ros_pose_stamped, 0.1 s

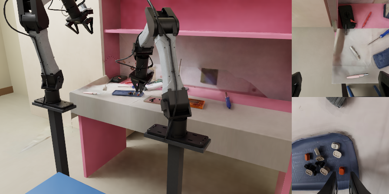R 305 30 31, 22 24 -95, 13 -97 -22, 18. L 272 353 314, 51 -1 -86, 1 -100 2, 98. Camera -660 -584 373, 81 49 -31, 51 -86 0
right_pose: {position: {x: 0.3046, y: 0.0305, z: 0.0314}, orientation: {x: -0.985, y: -0.054, z: -0.117, w: 0.117}}
right_gripper: {position: 0.0180}
left_pose: {position: {x: 0.2724, y: 0.3533, z: 0.3141}, orientation: {x: 0.964, y: 0.008, z: 0.265, w: 0.009}}
left_gripper: {position: 0.0982}

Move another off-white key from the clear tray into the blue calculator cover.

right_pose: {position: {x: 0.2993, y: 0.0036, z: 0.0920}, orientation: {x: -0.978, y: -0.155, z: -0.116, w: 0.081}}
right_gripper: {position: 0.0182}
left_pose: {position: {x: 0.2725, y: 0.3533, z: 0.3143}, orientation: {x: 0.964, y: 0.008, z: 0.265, w: 0.009}}
